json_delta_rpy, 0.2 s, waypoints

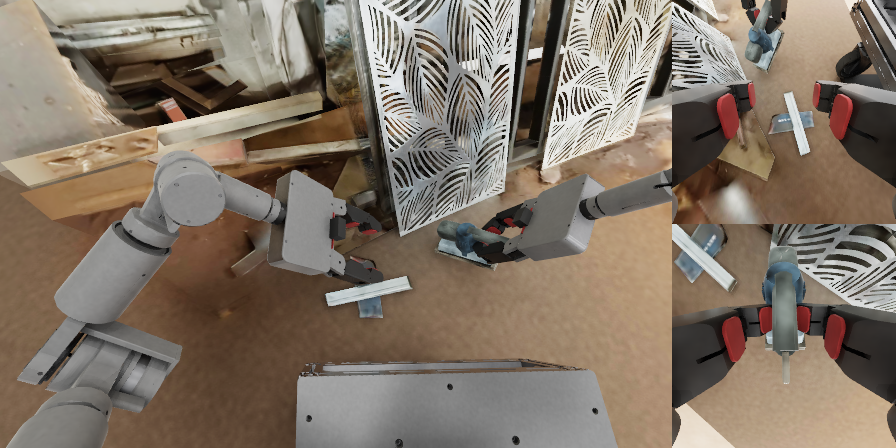R 481 -247 186, 8 18 -98, 82 -58 -4, 20. L 430 91 285, -7 -68 -73, -100 9 1, 106. Camera 261 199 941, 35 -2 -94, -2 -100 2

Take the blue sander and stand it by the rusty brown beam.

{"right": {"position": {"x": -40.2, "y": 171.2, "z": 25.7}, "rotation": {"roll": -0.4, "pitch": -1.1, "yaw": 23.4}, "grip": 0.09}, "left": {"position": {"x": -0.7, "y": -0.9, "z": 0.1}, "rotation": {"roll": 0.3, "pitch": 0.0, "yaw": -0.2}}}
